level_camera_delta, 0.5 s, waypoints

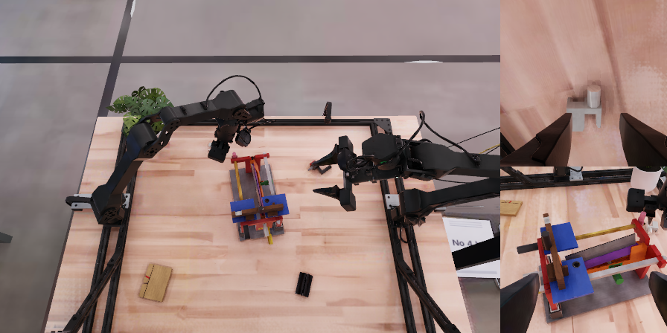R 162 749 329, -85 53 8, 10 1 100, 69. L -113 966 546, -25 97 7, -28 -1 -96, 29. Camera 1029, -1 90 43, 100 1 0

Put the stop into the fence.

R500500500500500500499 L494523501501499500501
